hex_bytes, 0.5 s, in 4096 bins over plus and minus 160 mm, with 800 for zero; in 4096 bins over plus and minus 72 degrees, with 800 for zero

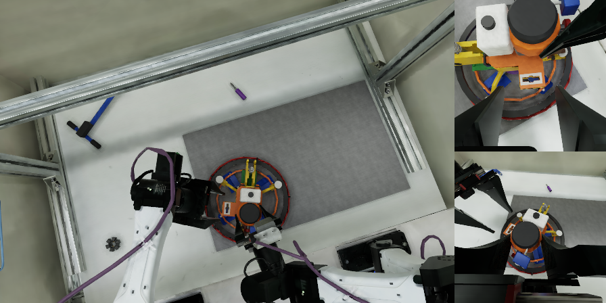R 57 812 -7, -36 26 89, 93 -1 38, 63. L -29 815 13, 44 90 -6, -18 2 -98, 63. Camera 956, 0 98 19, 100 0 0

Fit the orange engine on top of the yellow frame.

8067D981A779802825BE5800800800800800800453
